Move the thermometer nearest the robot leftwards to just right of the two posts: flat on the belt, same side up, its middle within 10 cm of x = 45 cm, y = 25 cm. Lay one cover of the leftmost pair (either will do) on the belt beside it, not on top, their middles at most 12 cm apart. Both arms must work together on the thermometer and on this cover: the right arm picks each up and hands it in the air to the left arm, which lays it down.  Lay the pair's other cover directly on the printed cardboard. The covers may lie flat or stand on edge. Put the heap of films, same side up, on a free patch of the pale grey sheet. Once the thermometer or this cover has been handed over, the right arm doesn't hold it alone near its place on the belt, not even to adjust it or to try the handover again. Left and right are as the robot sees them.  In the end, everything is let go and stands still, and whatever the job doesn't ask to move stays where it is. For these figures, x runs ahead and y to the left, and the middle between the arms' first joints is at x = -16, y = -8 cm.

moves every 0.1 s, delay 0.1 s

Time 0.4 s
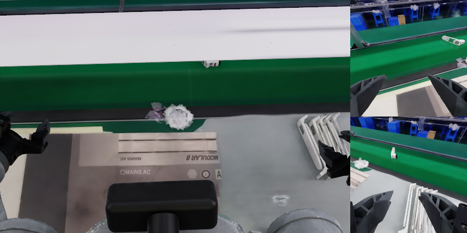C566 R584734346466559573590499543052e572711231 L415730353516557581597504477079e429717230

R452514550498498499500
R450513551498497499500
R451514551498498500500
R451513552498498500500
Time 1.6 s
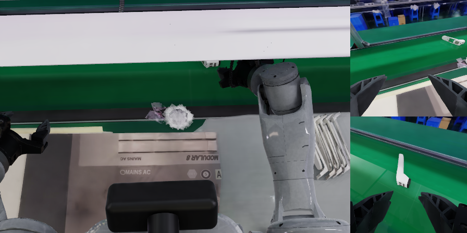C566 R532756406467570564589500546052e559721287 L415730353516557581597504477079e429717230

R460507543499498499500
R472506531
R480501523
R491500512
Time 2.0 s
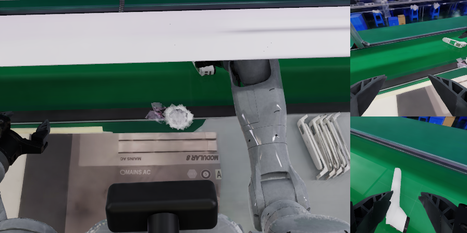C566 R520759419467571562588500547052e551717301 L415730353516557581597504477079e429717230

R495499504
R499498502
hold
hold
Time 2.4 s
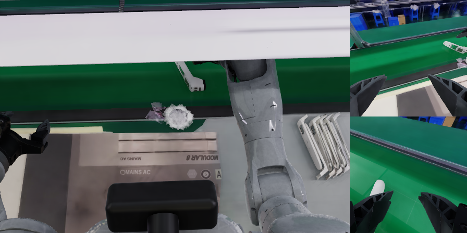C566 R519759420466571562588500547052e549716303 L415730353516557581597504477079e429717230

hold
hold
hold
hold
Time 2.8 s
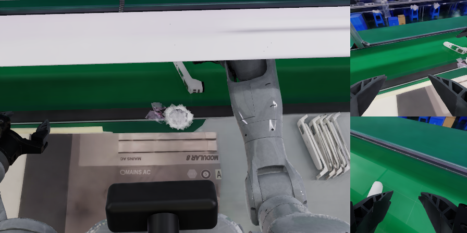C566 R519758421466570563588500548052e549717301 L415730353516557581597504477079e429717230

hold
R496500493
R493500486
R486503471
R482504460498502500500
R480504459
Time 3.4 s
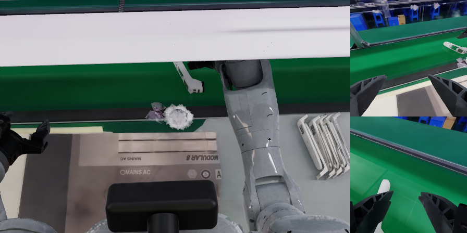C566 R514757412467570563588499547052e548720296 L415730353516557581597504477079e429717230

R482504462
R488504472
R491504479e487506480
R497503488e489503488
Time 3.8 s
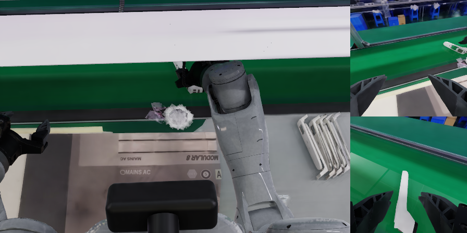C566 R508758401467570563588499547052e544724286 L415730353516557581597504477079e429717230

R498502494
R502502498
R502502498
R502502498
R502502498
R501502499
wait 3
R498509503500503500500
R496516506500506500500
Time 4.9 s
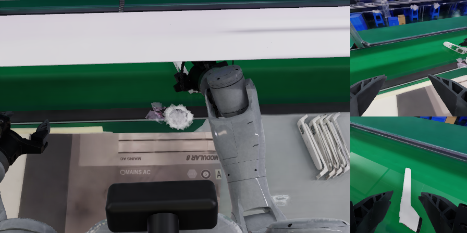C566 R508760401470571563590500544052e540724284 L415730353516557581597504477079e429717230

R492520507500504501500
R493520508
R495517509
R496514508
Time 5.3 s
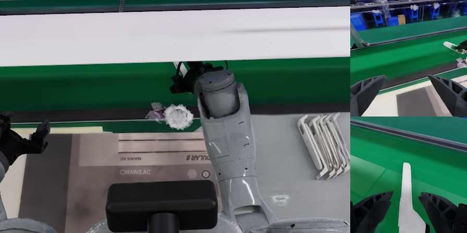C566 R506768403471571564591500541052e537723285 L415730353516557581597504477079e429717230

R497507505501499500460
R498501503501499500460
R499497504501500500460e495499501
R499497503501500500479e494499500
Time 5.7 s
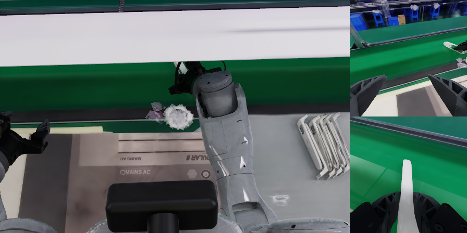C566 R506770404471572563591500542021e536723286 L415730353516557581597504477079e429717230

R499497502501500501479
R499497502502499500479
R499497502
R499498502
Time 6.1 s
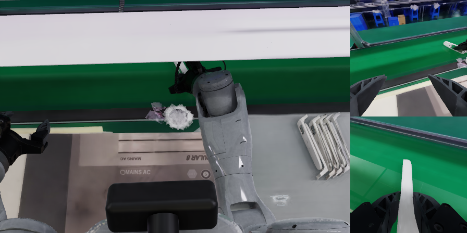C566 R506770404471571564591500542021e535723286 L415730353516557581597504477079e429717230

R499498502
R499498502
R499498502
R499498502
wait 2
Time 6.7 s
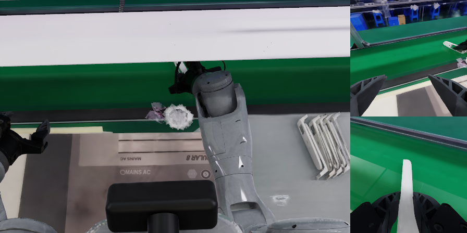C566 R506770405470571564591500542021e536723286 L415730353516557581597504477079e429717230

hold
R499489500500495500490
R499478500500491500490
R501463494500482500490 L511502499499506500468
R499455486500475500490 L521504499499511501468
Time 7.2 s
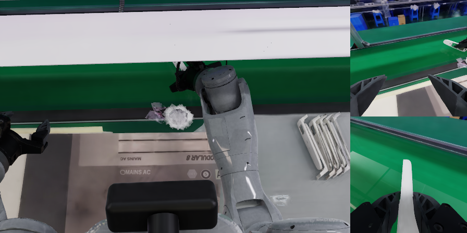C566 R503760402457570556580502560021e546722288 L418730353520557580596505472059e426716230

R501466467501472498490 L540508497497521502480
R497481449501471498490 L554511496496528502500
R494495436500470499490e536501481 L561512495495532503500
R493499433500471499490e530500480 L563512495495533503500
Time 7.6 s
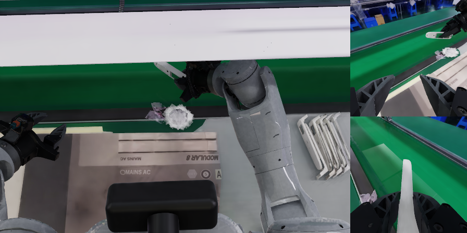C566 R501752385440570537552500585021e561721288 L436733351543562566581505442047e416713234

R492499433500471500490 L564511496496534503500
R492499432499471499490 L563512496496533503500
R494499439499474499490 L563511496496533503500
R494499445500477500490 L563511496496534503500
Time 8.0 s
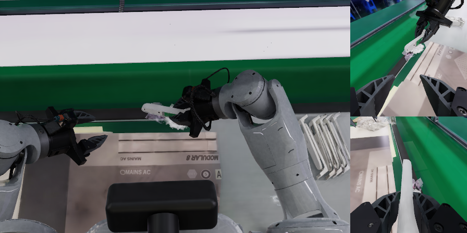C566 R497751359430571510514500599021e572719282 L462737348565567536545504411047e403711250

R496500461500484500490e526489499 L557510498497531503500
R496500473499489500490e525487504 L551509498497528503500
R501501488500494498490 L537505499498520502500
R500499496 L526503500499513501500e499493535
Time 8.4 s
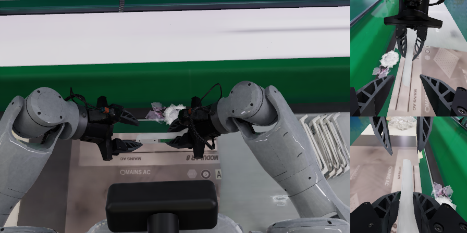C566 R496751347430571498497500600021e579716281 L483741346571570505507500400047e401710272

L512502501499506501500e495492518
Re505496502 L502502501
Re505496502
hold
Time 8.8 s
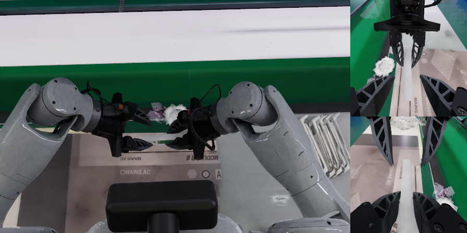C566 R496751347430571498497500600021e580715282 L485741347571570502503500400047e401709277

hold
hold
hold
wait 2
L503507500
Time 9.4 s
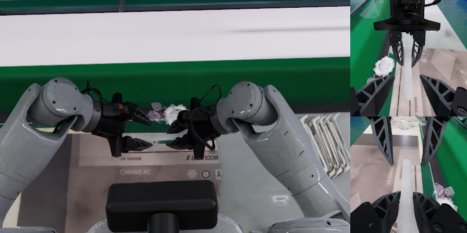C566 R496751347430571498497500600021e581715282 L485742347570571502503500400047e401709277

L507513500
L508517499
L507519498e500500499
L505517499e498499499
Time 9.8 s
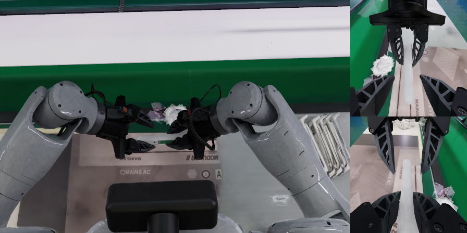C566 R496751347430571498497500600021e581715282 L487747347571571503504500400047e402710277

L502515499
L501508500500500500460
L502503499500500499460
L502500499500500499466
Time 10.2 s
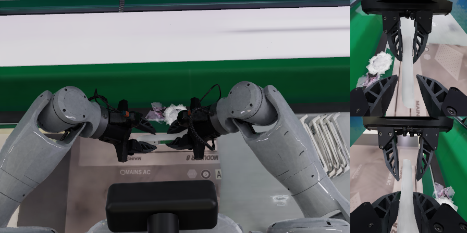C566 R495751347430571498497500600021e581715282 L487751347570571502503500400018e401710277

L502500499500500499483
L502500499500500500483
L502499499500500500483
hold
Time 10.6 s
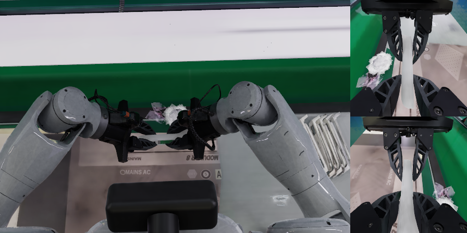C566 R495751347430571498497500600021e581715282 L487751347570571502504500400018e401710277

hold
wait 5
R500500501500500501518
R500500500500500501518
R499500500500500500515
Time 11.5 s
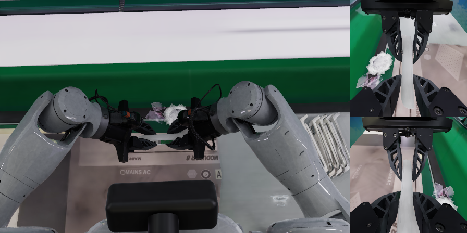C566 R496750347429571498497500600036e581715282 L488751346570571502503500400018e402710277

L498501501
L498501501
L498501501
L498501501
R503490500500500500540 L498501501
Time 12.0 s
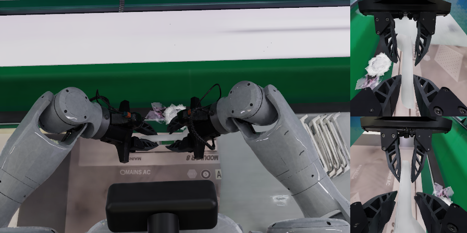C566 R495750347429571498497500600037e582715283 L488751346571571502503500400018e402710277

R506480500500500500540
R521474499501498499528 L487500500500499500490
R534473496501496498509e535474504 L475500499500497500490
R548488494502494496500e543467498 L454501502500494500490
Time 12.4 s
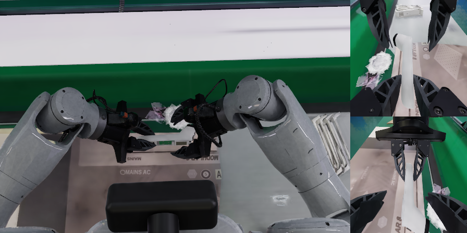C566 R502741345429571495494501600077e587710282 L483751346571571503505500400018e399708275

R558504492503492494500 L441500505500492500490
R560511488502491495500 L435502524500485501490
R560512488501491495500 L439503539500480501490
R560512487501491495500e533459487 L443503547501478501490
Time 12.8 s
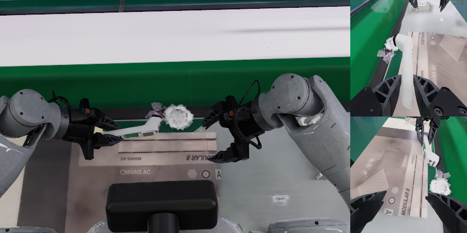C566 R527743340436576488479498598077e603696278 L458751357568571519527500404018e393704269

R560512487501492495500e533454489 L444503548500478501490
R563513486501491493500 L445503549500479500490
R560512486501491494500 L446503551501479500490
R560511487501491495500 L446504551501478500490
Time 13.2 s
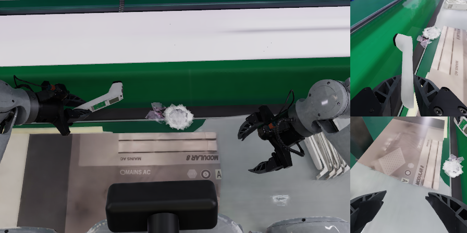C566 R547747335442580482468498595077e611683274 L439753374561571536551500414018e394704273

R560511486501491495500e516457495 L446505551500478500490
R560511486501492494500e514455498 L446505551500479500490
R562511485500491493500 L447505552501479500490
R557510485500491495500 L452511547501480500490
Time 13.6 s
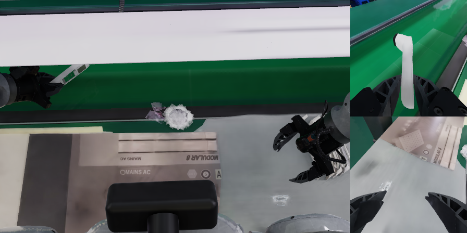C566 R570751329451584477455498589077e616669272 L418756395547571552574500433018e398705282

R553509487501492496500 L457518542500482499490
R540507490500495497500 L476526524500490499490
R528505492500497497500 L493530509500497500490
R513503496 L501525501
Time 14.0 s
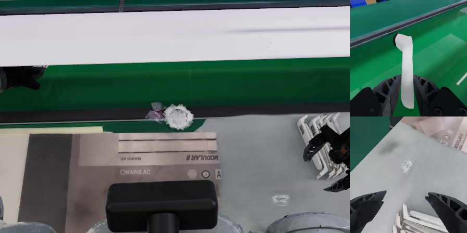C566 R586753326456586475449499586077e617661272 L407766405539570560584500445018e403705291

R506501497 L501516501
R501501498 L500506502500500500522
L500502501500500500522
L500499502500500500518
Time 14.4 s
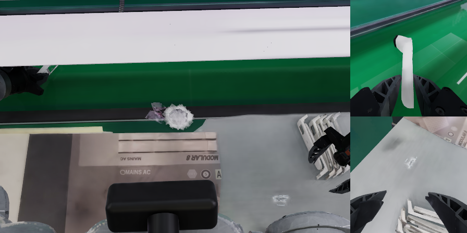C566 R588754325458587474448500586077e617660272 L407770405539571559584500445035e404705293

hold
hold
L502500501
L502500501
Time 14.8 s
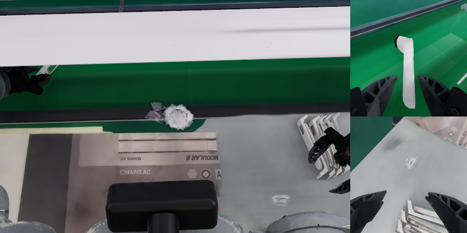C566 R588754325457587474448500585077e617660272 L407770406539571559584500445038e404705293

hold
hold
hold
hold
R500506502500500500460 L500492500
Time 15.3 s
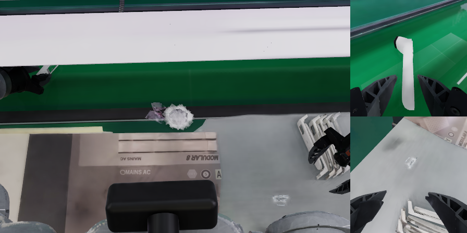C566 R588754325458587474447500585071e617663272 L407769406539571559584499445038e404705293

R500513504500500500460 L500484500
R497515506500501501460 L499470497
R497514505500502501474 L498461494
R498513504500501501486e498509503 L498462488
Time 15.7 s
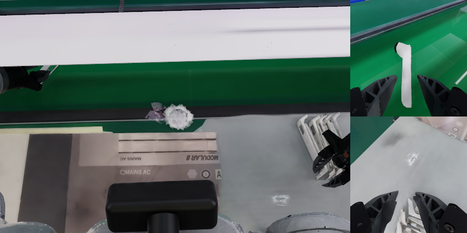C566 R588760325457586473447500585024e616669271 L407760405539571558584499446038e401705289

R499512502e499504505 L499468482
R500506502501500500479 L499479482
R499501502501500500480 L499484488
R500499501500500500492 L499492494
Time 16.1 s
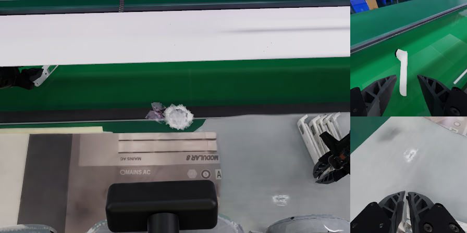C566 R588763326457586474448500585002e616671272 L407750399539571559584499445038e397704283

L498497498
hold
hold
hold
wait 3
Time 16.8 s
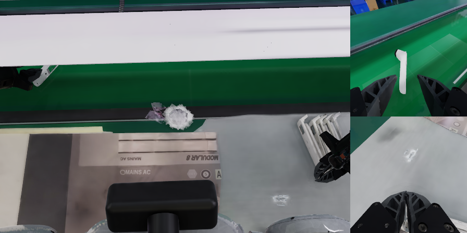C566 R588763326457586474448500585002e616670272 L407750398539571559584500445038e397704282

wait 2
R500490500
R500480500
R502470500
R502466499
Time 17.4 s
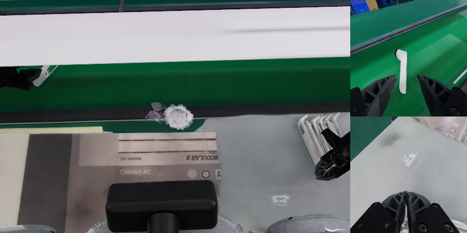C566 R587755326456586474448499585002e617664272 L407750398539571559584500445038e396704282

R496471498
R490479496
R466491488
R447499483
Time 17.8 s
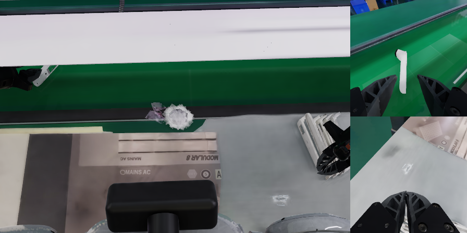C566 R581746326456586475449499586002e617654273 L407750398539571559584500445038e396704282

R434503477
R431503479
R429502480
R428501481
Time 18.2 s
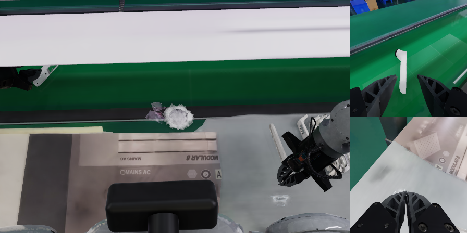C566 R555748317458587473448501586002e616661273 L407750398539571559584500445038e396704282

R427500482
R426500482
R425500482
R425499482
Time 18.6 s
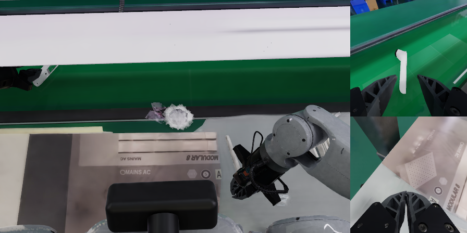C566 R527750311458587474448501586002e610684275 L407750398539571559584500445038e396704282

R431505483
R438512485e467536525
R464522490e481517517
R488529497
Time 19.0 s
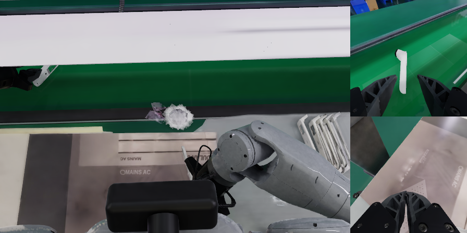C566 R504754306456586474448500585002e599700281 L407750398539571559584500445038e396704282

R500525500
R500517498
R500508498500500500522
R500503498500500500522e502496504
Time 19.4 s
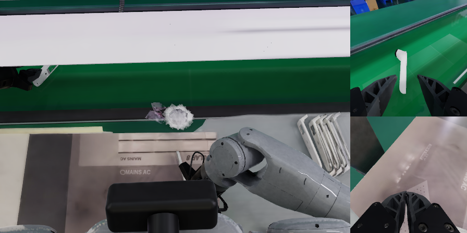C566 R504762306457586474448500585007e598702282 L407750398539571559584500445038e396704282

R500501499500500500516e502496504
R502501501
hold
hold
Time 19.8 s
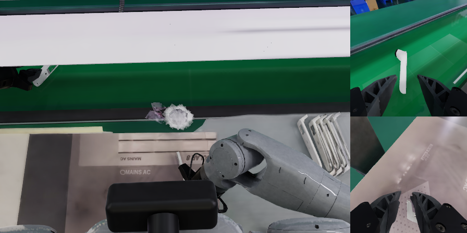C566 R504762306457586474448500585023e599700282 L407750398539571559584500445038e396704282

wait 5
R500488500
R500477500
R513473508501509502500
R528477514502518503500
R545490517502526502491
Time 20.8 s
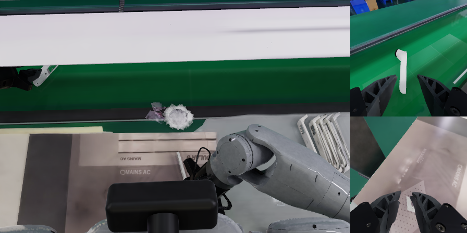C566 R511752310449585484465497594022e607687277 L407750398539571559584500445038e396704282

R552498517501530503491
R557504515501531503494
R558505513501531503500
R559506512499531503500e493383536
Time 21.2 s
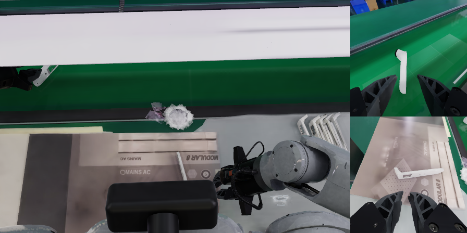C566 R527751318441580508503492600015e616660272 L407750398539571559584500445038e396704282

R565507515499534502500e484415525
R567507516500533501500
R556502517501532504500
R555502519501532504500
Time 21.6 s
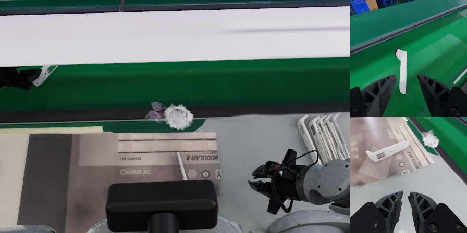C566 R551753325448577536550494586015e613633279 L407750398539571559584500445038e396704282

R554501519502532504500
R553501520502532505500
R552501520502532505500
R548500519502529505500
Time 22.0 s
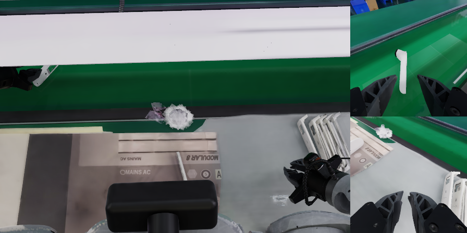C566 R574754332466574558584497554015e612630277 L407750398539571559584500445038e396704282

R541499517502526505500
R529499513502518503500
R519499510502512502500
R508499506502506502500
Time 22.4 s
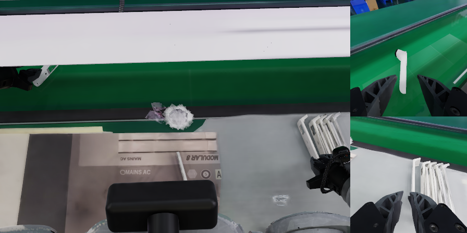C566 R588754337481572567596500528015e613631275 L407750398539571559584500445038e396704282

R501498504
R498498502
R498498502
R498498502
R498498502
R498498502
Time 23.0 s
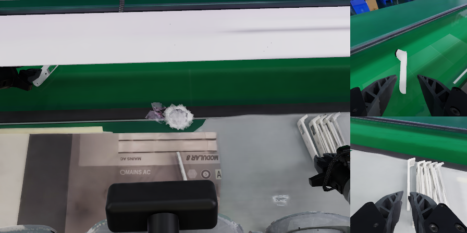C566 R588754337481571568596500527015e613631275 L407750398539571559584500445038e396704282

R499499501
hold
hold
hold
